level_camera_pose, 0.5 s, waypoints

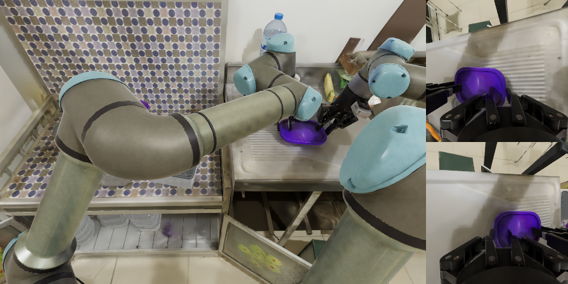R 403 564 590, -27 96 2, -96 -27 9, 36. L 268 570 607, 26 97 -3, -96 26 8, 35. Camera 773, 1 73 68, 100 -2 0
R601641398473596502404473509036 L567642402526597497404526508035

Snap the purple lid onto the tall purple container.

R567640407468595505407467515035 L535641413526596496405527515035
